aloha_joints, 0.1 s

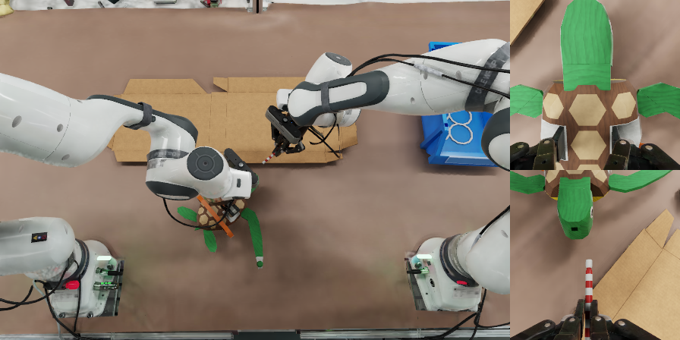R joints 31 22 16 -124 38 143 -116, 332 -50 78, -30 37 -88, 76 65 1, 7. L joints 7 12 -72 -148 33 150 -45, 161 116 81, 0 0 -100, -74 -67 0, 47. Camera -96 21 1036, 36 0 -93, -1 -100 0
[0.117, 0.205, -1.257, -2.586, 0.571, 2.624, -0.783, 0.54, 0.538, 0.378, 0.280, -2.159, 0.666, 2.499, -2.022, 0.08]

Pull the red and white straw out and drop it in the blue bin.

[0.118, 0.207, -1.250, -2.586, 0.572, 2.622, -0.782, 0.08, 0.515, 0.343, 0.271, -2.182, 0.650, 2.452, -2.047, 0.01]
